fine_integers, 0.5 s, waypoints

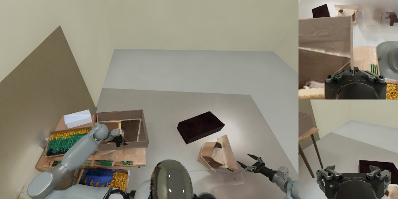R 298 -564 218, 73 39 -56, 49 -87 3, 101. L 387 245 134, 12 -47 -88, -99 -14 -6, 3. Camera -60 76 1180, 66 1 -75, 4 -100 2
29753,-56436,21809,-25055,-6812,-13515,10100,38715,24524,13376,20973,-18550,5910,297

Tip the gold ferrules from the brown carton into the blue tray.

29753,-56436,21809,-25055,-6812,-13515,10100,39355,23549,10376,20875,-17326,6037,0
